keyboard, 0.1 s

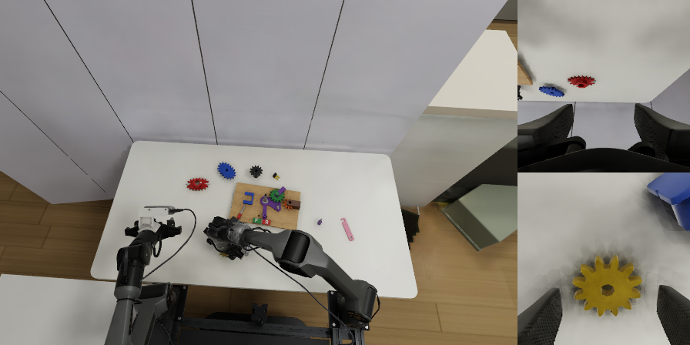R -107 1062 279, 1 100 1, 82 0 -57, 69. L -309 906 325, -3 73 68, -100 -1 -3, 69. Camera 1091, 1 87 49, 100 -1 0

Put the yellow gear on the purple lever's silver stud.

R> f3
